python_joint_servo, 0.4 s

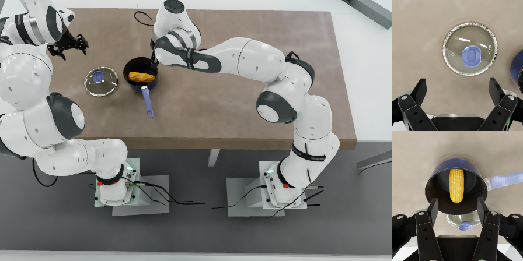R joints 45 27 7 -84 8 128 144, 449 217 196, 4 33 -94, -99 10 -1, 59. L joints 4 -18 10 -128 3 113 -2, 445 556 222, 0 1 -100, 30 -95 0, 87. Camera -227 22 1171, 33 0 -94, 2 -100 1
right.servo_j([0.784, 0.465, 0.125, -1.461, 0.145, 2.228, 2.505])
right.gripper.move(0.059)
left.servo_j([0.067, -0.307, 0.169, -2.241, 0.050, 1.973, -0.037])
left.gripper.move(0.087)

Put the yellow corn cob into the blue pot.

right.servo_j([0.768, 0.343, 0.125, -1.617, 0.157, 2.242, 2.489])
right.gripper.move(0.060)
